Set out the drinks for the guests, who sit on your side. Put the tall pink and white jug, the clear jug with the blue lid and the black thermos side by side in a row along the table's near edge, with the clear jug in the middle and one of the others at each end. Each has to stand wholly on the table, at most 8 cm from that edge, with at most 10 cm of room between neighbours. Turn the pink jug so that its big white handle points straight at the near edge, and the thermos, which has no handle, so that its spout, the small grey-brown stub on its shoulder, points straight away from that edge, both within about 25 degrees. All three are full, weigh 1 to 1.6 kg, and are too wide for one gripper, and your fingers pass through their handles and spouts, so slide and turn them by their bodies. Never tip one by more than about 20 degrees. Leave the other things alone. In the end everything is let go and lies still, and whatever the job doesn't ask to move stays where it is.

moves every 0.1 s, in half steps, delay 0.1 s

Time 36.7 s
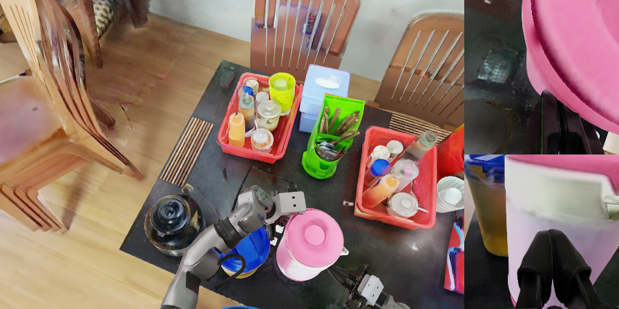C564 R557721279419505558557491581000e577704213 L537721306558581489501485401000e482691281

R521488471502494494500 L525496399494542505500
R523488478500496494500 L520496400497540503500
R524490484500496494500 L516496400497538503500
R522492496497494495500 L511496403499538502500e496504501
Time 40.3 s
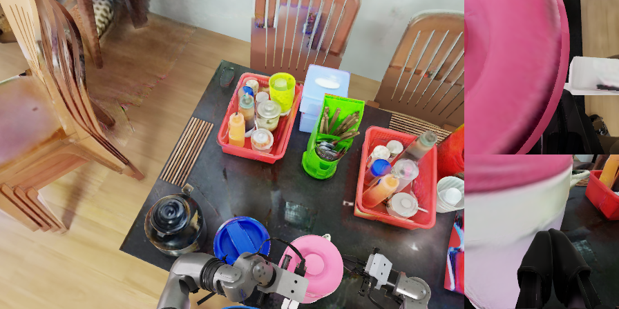C564 R562720287413523545544492589000e585694227 L536722269561578484462511408000e475704277

R487506475494486500500 L514488523510490488500
R487506475494486500500 L514488523510492488500
R487506475494486500500 L514488523509492490500
R487506475494486500500 L514488523509492490500
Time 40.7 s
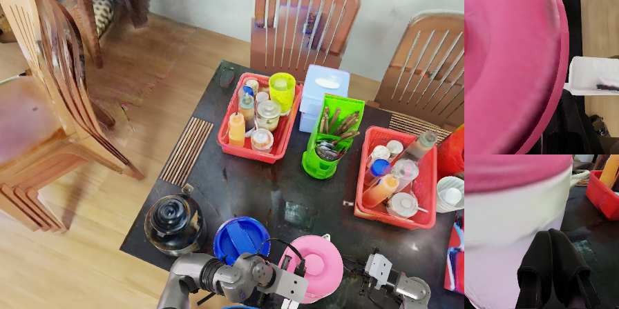C564 R561720287413523544544492590000e585694227 L536722269561578484462511408000e475704277

R489506476494486498500 L514488523509492490500
R500504487496494499500 L509494511502494492500
R511502497499502498500 L502500501497498497500
R525502508495506494514 L488500492500500494500
R539502516495508490510 L473498485501502490500
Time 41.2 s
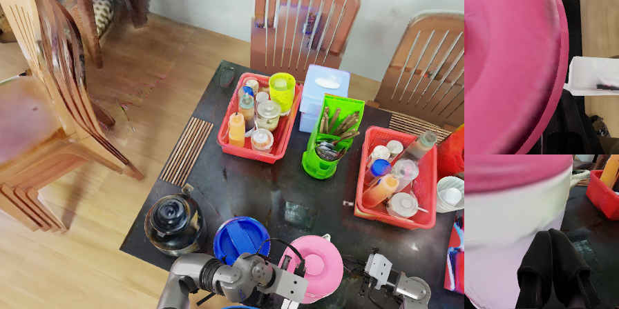C564 R562720287413524544543492590003e585693227 L535722269562577484462512408000e473705277

R548500508495512490540 L457480491498506487520
R550498492496516493534 L453462504495508488520
R550490482499518496540 L455444516496506486540
R551478484506518495539 L463432520496504486540
